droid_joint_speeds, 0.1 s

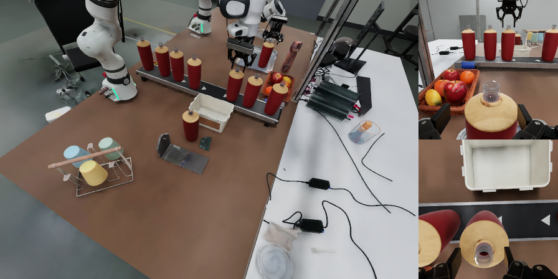R joints 12 25 12 -89 -5 111 113, 620 -283 262, -3 0 -100, -100 -4 3, 60. L joints 7 39 -9 -99 -80 109 137, 673 296 181, 10 -96 -26, -99 -10 0, 88. Camera 835 -1113 772, -22 55 -81, 89 45 6

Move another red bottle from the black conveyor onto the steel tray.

[0.00, -0.01, -0.01, -0.02, 0.01, 0.04, 0.01, 0.33, -0.01, -0.21, -0.01, -0.06, 0.01, -0.02, -0.16, 0.00]
